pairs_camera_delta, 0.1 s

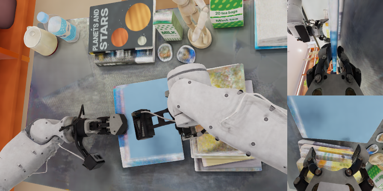R 98 55 703, 4 23 97, -21 -95 23, 120. L -54 84 759, 97 -11 -22, 23 18 96, 15. Camera 754, -38 -14 -91

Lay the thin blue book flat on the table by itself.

R: position x=+0 y=+0 z=+0 | L: position x=-4 y=-7 z=-3 rotation rx=+0.7 ry=+0.4 rz=-0.9 grip=-15
